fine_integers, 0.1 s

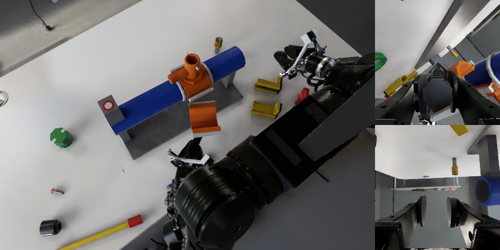R 246 -333 169, 92 -1 -39, 3 100 3, 35. L 180 49 69, 63 -70 -34, 70 33 64, 23. Camera -6 206 852, 30 -21 -93, -58 -82 0
24574,-33314,16913,484,19761,163,3540,18033,4938,6917,13591,13499,-601,2348

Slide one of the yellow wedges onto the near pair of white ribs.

24476,-34313,16586,524,20006,-422,3588,18070,4786,6925,13629,13442,-600,960
